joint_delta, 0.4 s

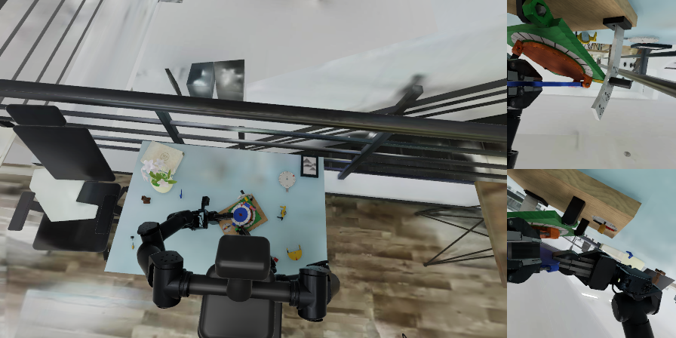R joints -9 -29 103 -88 88 65 -14, 229 22 117, 78 62 -3, -27 39 88, 20. L joints -26 39 -72 -59 102 39 -71, 306 94 128, 16 -97 19, 6 21 98, 6. Camera 72 -22 1427, 37 1 -93, 8 -100 2

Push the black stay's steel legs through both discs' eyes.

R496507500503502498509480 L500500500500500499500494
